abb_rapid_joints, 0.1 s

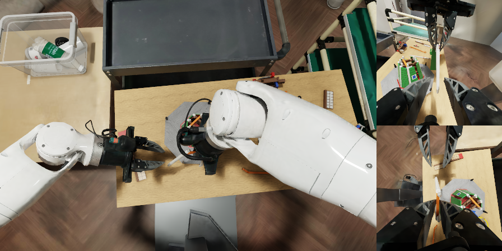R joints 46 -75 -53 -96 92 27 49, 378 -7 271, -13 28 -95, 99 -1 -14, 6. L joints -26 -31 52 -97 -81 -3 -57, 372 101 245, -10 -86 -51, -98 -1 22, 28. Camera 308 22 861, 24 -1 -97, -4 -100 0
T_ROB_R: MoveAbsJ [46.3,-75.5,-53.0,-95.5,91.7,27.5,49.4], vmax, fine, tool0;
T_ROB_R: g_MoveTo 5.7;
T_ROB_L: MoveAbsJ [-26.3,-31.2,51.9,-97.4,-80.6,-2.7,-56.9], vmax, fine, tool0;
T_ROB_L: g_MoveTo 27.5;

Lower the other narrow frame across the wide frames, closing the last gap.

T_ROB_R: g_MoveTo 0.0;
T_ROB_L: MoveAbsJ [-26.6,-31.0,52.1,-97.2,-80.5,-2.6,-57.4], vmax, fine, tool0;
T_ROB_L: g_MoveTo 28.5;
